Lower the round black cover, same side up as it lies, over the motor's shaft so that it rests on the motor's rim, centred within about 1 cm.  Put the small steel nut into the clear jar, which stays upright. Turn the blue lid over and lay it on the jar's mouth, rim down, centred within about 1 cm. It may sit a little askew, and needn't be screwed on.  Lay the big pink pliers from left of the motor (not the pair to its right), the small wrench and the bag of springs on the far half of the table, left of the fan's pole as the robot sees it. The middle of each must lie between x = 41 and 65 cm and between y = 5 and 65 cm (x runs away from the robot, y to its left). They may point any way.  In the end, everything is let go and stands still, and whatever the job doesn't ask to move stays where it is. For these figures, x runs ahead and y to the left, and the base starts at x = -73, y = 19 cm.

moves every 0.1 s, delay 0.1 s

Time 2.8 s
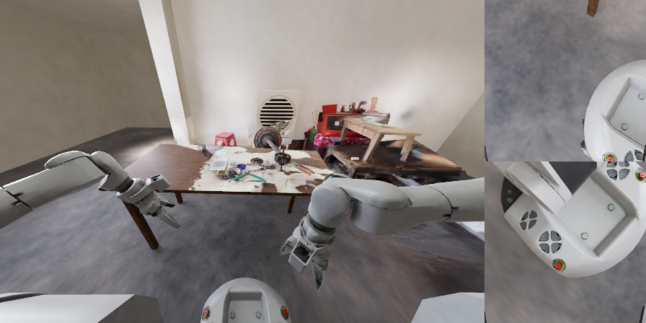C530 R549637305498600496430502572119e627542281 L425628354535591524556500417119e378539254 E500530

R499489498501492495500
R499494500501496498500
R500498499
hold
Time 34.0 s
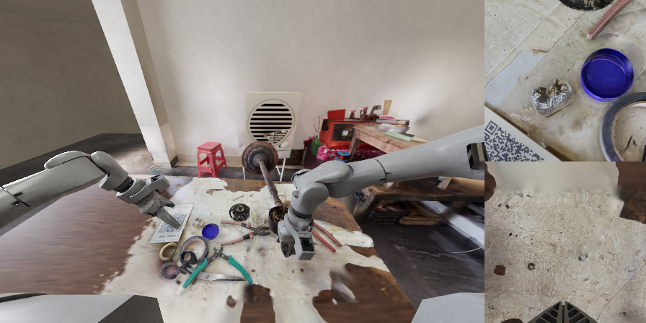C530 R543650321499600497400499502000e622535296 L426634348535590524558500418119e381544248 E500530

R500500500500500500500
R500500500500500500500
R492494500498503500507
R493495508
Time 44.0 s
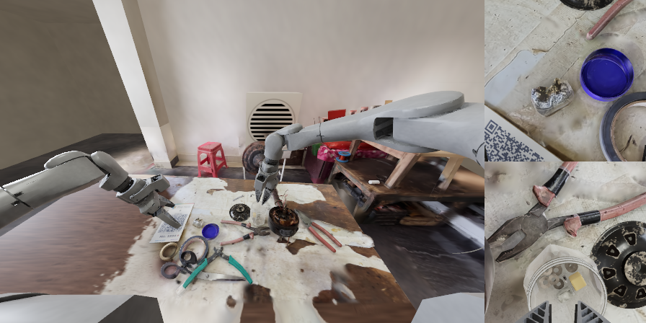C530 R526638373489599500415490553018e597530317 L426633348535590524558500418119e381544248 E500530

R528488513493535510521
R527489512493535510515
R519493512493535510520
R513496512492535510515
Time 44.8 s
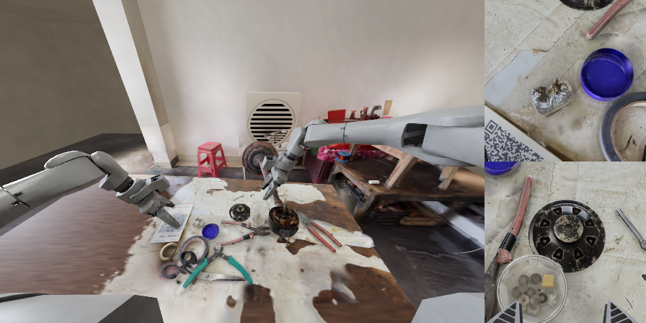C530 R527633382459591505502496600065e606536311 L426634348535590524558500418119e381544248 E500530

R437534503497511503500
R439534503497510502500
R457534501498506501500
R473534499499503500500e473529501
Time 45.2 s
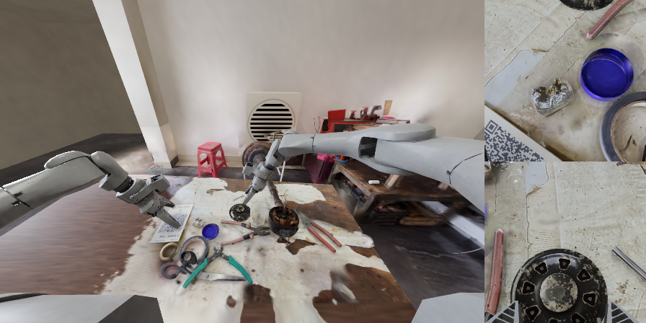C530 R504645385455589508518500598066e591547316 L426634348535590524558500418119e381544248 E500530

R488526499e484523498
R499523498
R502511502
R501503504
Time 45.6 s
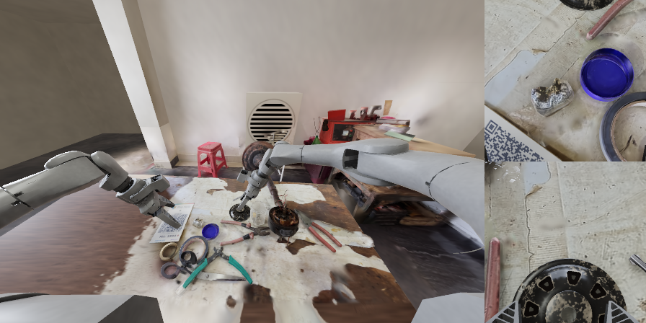C530 R498654383455589507520502598066e585554316 L426633348535590524558500418119e381544248 E500530

R502500504
R503500504
R503500504
R502500504
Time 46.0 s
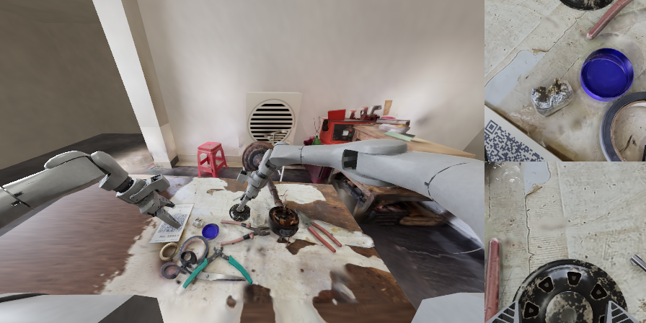C530 R498654383455589508520502598066e585554316 L426633348535590524558500418119e381544248 E500530

R502500503
R501500502
hold
hold
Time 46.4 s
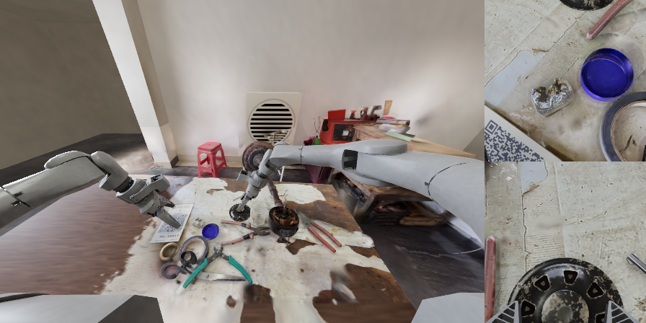C530 R499654384456589508520501598066e585555316 L426633348535590524558500418119e381544248 E500530

hold
R500505500
R501511501
R501520499
R501527497
R501523497
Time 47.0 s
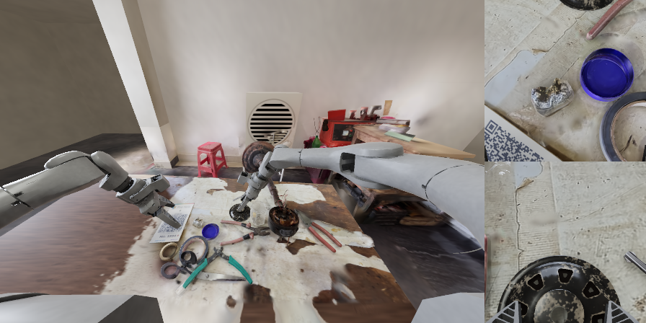C530 R499659385455589509520500598066e584557316 L426634348535590524558500418119e381544248 E500530

R500517497
R500509497
R500505496
R501503497499500500460
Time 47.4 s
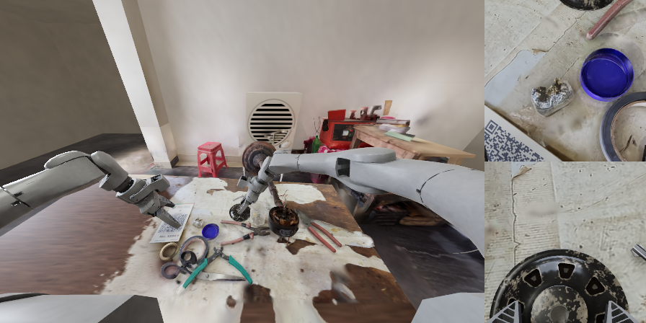C530 R499663385455589509521500598066e582559315 L426633348535590524558500418119e381544248 E500530

R501503497499500500460
R501503498499500500460
R501503497499500500460
R501503498499500500460
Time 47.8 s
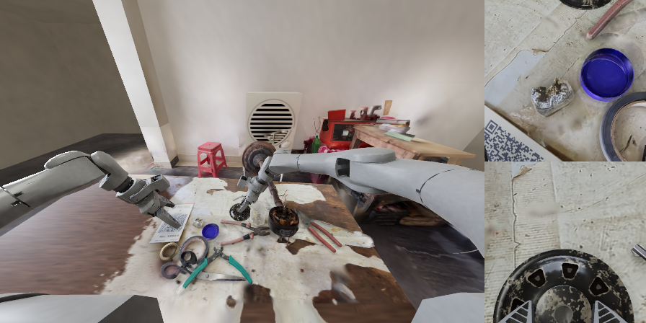C530 R499664385455589509521501598045e582559315 L426633348535590524558500418119e381544248 E500530

R501502498499500500460
R501502497
R501503497
R501502497
R501502497
R501502497
R501502498
R501502498
R501502497
R501502497
R501502498
R501502498
R501502498
R501502498
R498495499
R495488501
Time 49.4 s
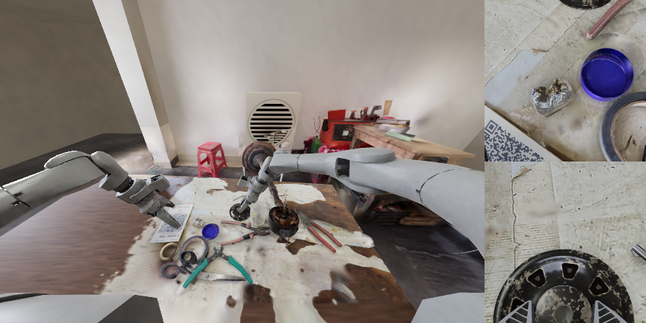C530 R499664385455589508521501598045e582559315 L426633348535590524558500418119e381544248 E500530

R490469504
R485450508
R492432505498501501490
R502424499495502501490
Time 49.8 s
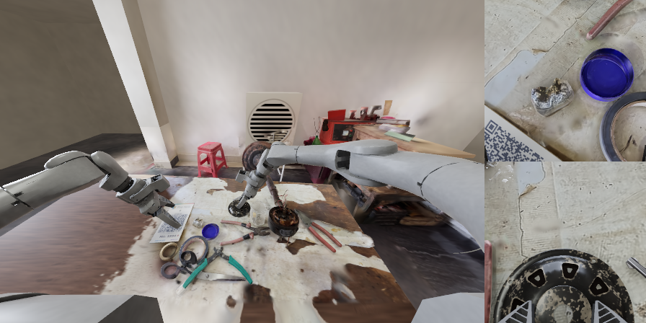C530 R497656385456590507521502598045e581555317 L426633348535590524558500418119e381544248 E500530

R513422496495502502490
R518423493496502502490e520467502
R531434487496502501490e530472495
R545448481495502501490
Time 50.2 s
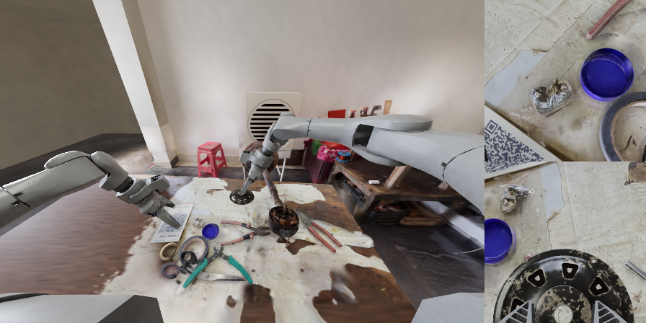C530 R503625380455589499523512597045e589540319 L426634348535590524558500418119e381544248 E500530

R555462477496502501490
R560473474497502501490
R562480471497502501490
R563481472498502501490
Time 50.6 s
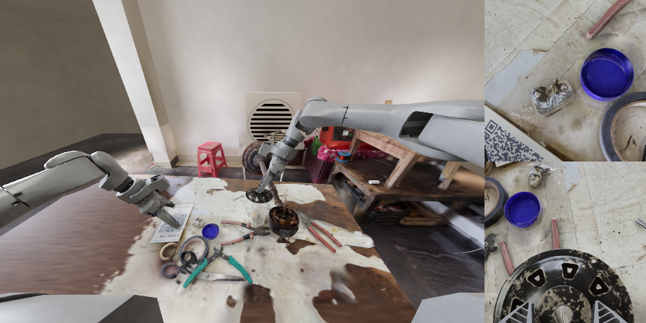C530 R525613368455589494524519595045e606533311 L426634348535590524558500418119e381544248 E500530

R556484476498501501490
R549487479
R532499486500501501490
R518510490
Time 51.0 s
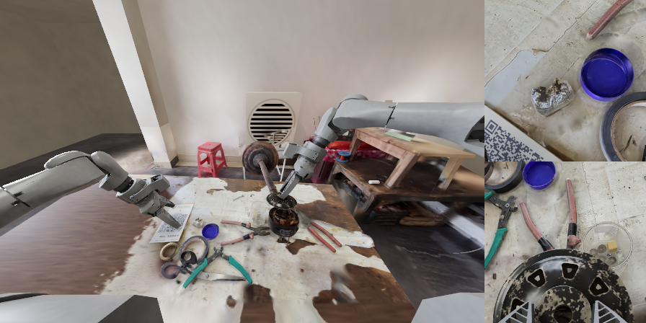C530 R545610358455589490525523594045e621531298 L426634348535590524558500418119e381544248 E500530

R507513494
R502512497
R500505500
hold
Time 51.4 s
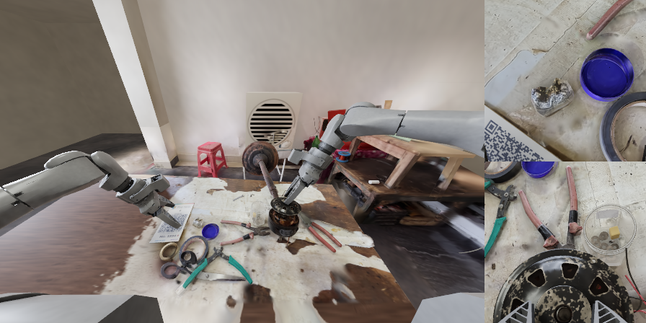C530 R550615355454589491526523594045e624533293 L426634348535590524558500418119e381544248 E500530

R499498502
R499498502
R499498502
R499499502
R499499502
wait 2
R499503500
R499507499
